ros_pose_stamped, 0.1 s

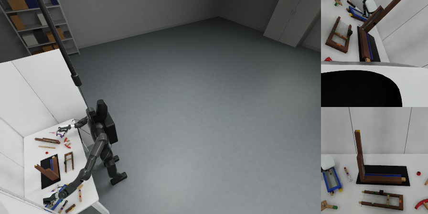R 404 -262 165, 54 80 -27, 67 -21 71, 43, tips -61 120 175, -55 187 167, -41 122 106, -58 127 97, -85 124 93. L 622 384 41, 46 39 -80, 65 -76 0, 9, tips -6 138 182, -6 167 177, 5 124 115, 24 130 113, 45 130 116. Camera -29 1224 1692, -37 -59 -72, -84 53 0
right_pose: {position: {x: 0.4036, y: -0.2623, z: 0.1649}, orientation: {x: -0.492, y: -0.625, z: -0.604, w: 0.043}}
right_gripper: {position: 0.0430}
right_thumb: {thumb_x: -0.0610, thumb_y: 0.1204, thumb_z: 0.1747}
right_index: {index_x: -0.0551, index_y: 0.1865, index_z: 0.1668}
right_middle: {middle_x: -0.0407, middle_y: 0.1219, middle_z: 0.1057}
right_ring: {ring_x: -0.0585, ring_y: 0.1272, ring_z: 0.0972}
right_little: {little_x: -0.0852, little_y: 0.1238, little_z: 0.0926}
left_pose: {position: {x: 0.6225, y: 0.3838, z: 0.0406}, orientation: {x: -0.890, y: -0.329, z: -0.297, w: 0.107}}
left_gripper: {position: 0.0089}
left_thumb: {thumb_x: -0.0064, thumb_y: 0.1379, thumb_z: 0.1816}
left_index: {index_x: -0.0060, index_y: 0.1666, index_z: 0.1773}
left_middle: {middle_x: 0.0047, middle_y: 0.1237, middle_z: 0.1146}
left_ring: {ring_x: 0.0235, ring_y: 0.1296, ring_z: 0.1127}
left_little: {little_x: 0.0446, little_y: 0.1303, little_z: 0.1165}

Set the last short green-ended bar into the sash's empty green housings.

right_gripper: {position: 0.0505}
right_thumb: {thumb_x: -0.0610, thumb_y: 0.1207, thumb_z: 0.1747}
right_index: {index_x: -0.0551, index_y: 0.1864, index_z: 0.1668}
left_pose: {position: {x: 0.6101, y: 0.3818, z: 0.0792}, orientation: {x: -0.899, y: -0.308, z: -0.291, w: 0.115}}
left_gripper: {position: 0.0000}
left_thumb: {thumb_x: -0.0063, thumb_y: 0.1378, thumb_z: 0.1816}
